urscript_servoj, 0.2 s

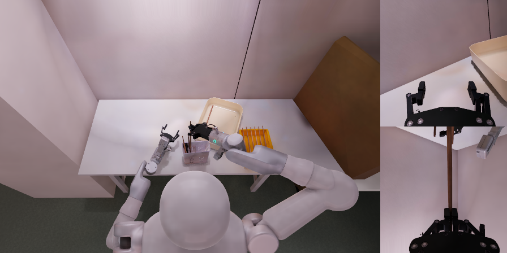R joints 141 50 -117 -121 -48 -23 17, 444 -12 381, 63 63 -45, -70 71 1, 4. L joints -13 23 26 -94 -11 2 -1, 588 97 137, 90 -43 8, -39 -88 -26, 69. Camera -81 16 1206, 54 -2 -84, -4 -100 0
servoj([2.4649, 0.8679, -2.0419, -2.1035, -0.8353, -0.4016, 0.3052]) # right
rq_move(242) # right
servoj([-0.2241, 0.4092, 0.4455, -1.6410, -0.1949, 0.0298, -0.0247]) # left
rq_move(0) # left

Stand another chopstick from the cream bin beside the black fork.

servoj([2.4032, 0.8601, -2.0817, -2.1303, -0.8878, -0.3424, 0.3089]) # right
rq_move(255) # right
